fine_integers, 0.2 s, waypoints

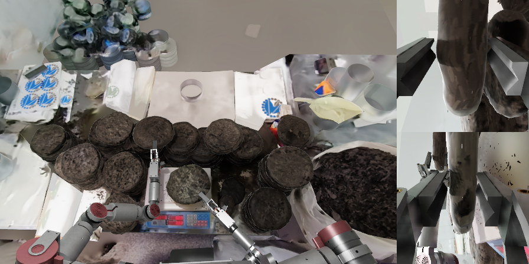R 319 -36 271, 76 62 -20, -15 -13 -98, 28. L 596 194 285, 99 2 -15, -15 0 -99, 50. Camera 13 -15 1502, 47 -1 -88, -5 -100 -1
31927,-3576,27068,-16429,7727,-6463,2834,59611,19382,28546,-13300,12986,-11171,5001

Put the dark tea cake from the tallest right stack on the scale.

32017,-2669,26975,-16489,7713,-6374,0,60202,19468,28553,-13379,13030,-11080,1079
